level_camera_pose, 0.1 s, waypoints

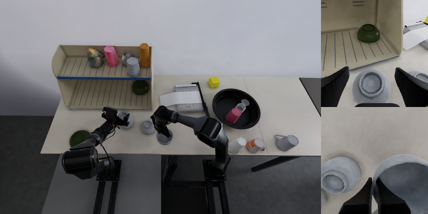R 15 926 390, -4 100 4, 63 5 -77, 6. L -217 865 476, 30 48 82, 94 1 -35, 82. Camera 1017, 2 86 52, 100 -2 0
R504732347496600504563505423006 L446716369530548582594501465082

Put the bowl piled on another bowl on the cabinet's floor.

R504732347496600504563506423000 L447725371529548583594502466081
